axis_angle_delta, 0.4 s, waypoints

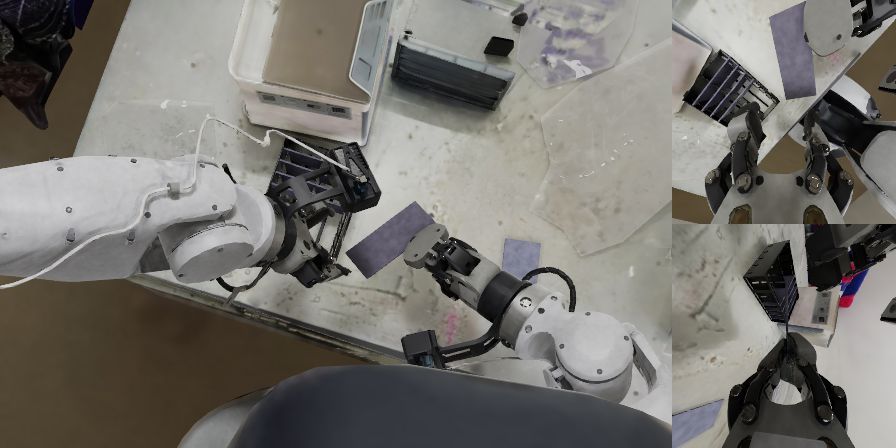R 361 -40 108, 46 79 -42, 30 30 90, 1. L 339 63 123, 11 -47 -88, -82 -53 18, 57. Camera 182 29 1099, 19 3 -98, 14 -99 0

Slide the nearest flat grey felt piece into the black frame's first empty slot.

right position: -0.3 0.5 0.7; rotation: -0.27 0.76 -0.59 15.7; gripper: 0.0
left position: -1.2 6.7 0.2; rotation: 0.25 -0.77 -0.58 28.8; gripper: 5.7
